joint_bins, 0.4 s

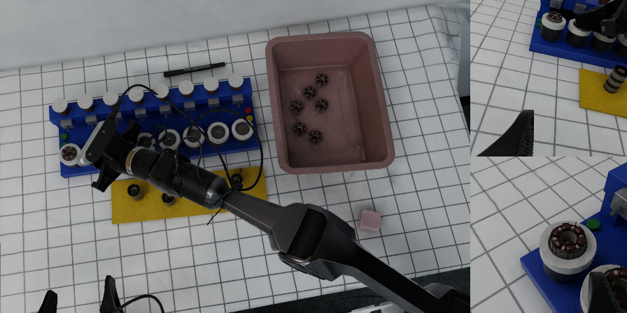R joints 51 153 -138 3 21 -4, 442 250 80, 52 67 -53, 79 -61 0, 24. L joints -6 0 -1 3 26 -18, 172 288 144, 93 -8 -37, 0 -98 21, 100. Camera 99 40 953, 29 -6 -95, -21 -98 0

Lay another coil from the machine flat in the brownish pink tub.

108 70 199 174 127 73 36 128 128 128 128 128 128 255
